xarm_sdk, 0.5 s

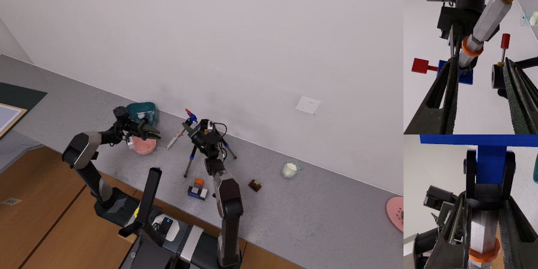R 369 40 368, 42 91 4, 34 -11 -94, 20. L 287 146 345, 6 -100 1, 0 -1 -100, 36. Camera -161 -277 1152, 54 24 -81, 41 -91 0
right.set_servo_cartesian([368.6, 39.6, 368.4, -87.4, -20.5, -25.6])
right.set_gripper_position(190)
left.set_servo_cartesian([286.9, 145.9, 344.7, -89.6, -0.2, -176.7])
left.set_gripper_position(345)

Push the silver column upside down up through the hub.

right.set_servo_cartesian([333.3, 22.7, 350.4, -89.6, -6.6, -15.1])
right.set_gripper_position(0)
left.set_servo_cartesian([290.2, 94.8, 345.2, -89.7, -0.1, -176.7])
left.set_gripper_position(342)
